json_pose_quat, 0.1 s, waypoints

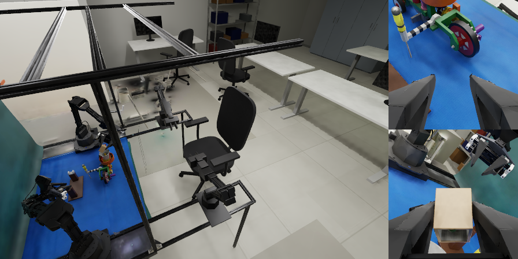R -166 -111 235, 39 92 6, 72 -35 60, 31. L 54 136 231, -63 -63 -45, -71 70 0, 31. Camera -346 1033 1182, -32 -70 -63, -91 42 0
{"right": {"position": [-0.166, -0.111, 0.235], "rotation": [0.189, -0.423, -0.538, -0.704], "gripper": 0.031}, "left": {"position": [0.054, 0.136, 0.231], "rotation": [0.483, 0.328, -0.787, 0.200], "gripper": 0.031}}

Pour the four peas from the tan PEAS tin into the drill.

{"right": {"position": [-0.166, -0.114, 0.223], "rotation": [0.191, -0.400, -0.526, -0.726], "gripper": 0.000}, "left": {"position": [0.055, 0.136, 0.230], "rotation": [0.482, 0.326, -0.788, 0.200], "gripper": 0.032}}
